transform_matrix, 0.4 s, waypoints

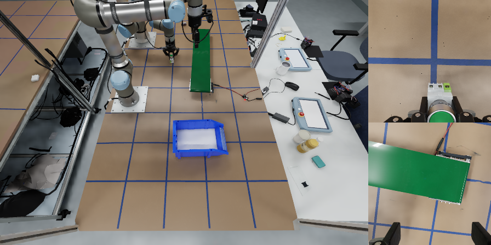R 488 -199 358, 7 -3 -100, 14 -99 4, 87. L 305 46 55, 0 0 -100, -100 -4 0, 31. Camera 428 -1110 986, -1 48 -88, 100 0 -1
right matrix: 0.988 0.140 0.070 0.488 0.143 -0.989 -0.031 -0.199 0.065 0.041 -0.997 0.358; gripper: 0.087
left matrix: 0.036 -0.999 -0.003 0.305 -0.999 -0.036 -0.001 0.046 0.001 0.003 -1.000 0.055; gripper: 0.031

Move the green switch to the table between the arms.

left matrix: 0.009 -1.000 -0.003 0.292 -1.000 -0.009 -0.001 0.029 0.001 0.003 -1.000 0.056; gripper: 0.000
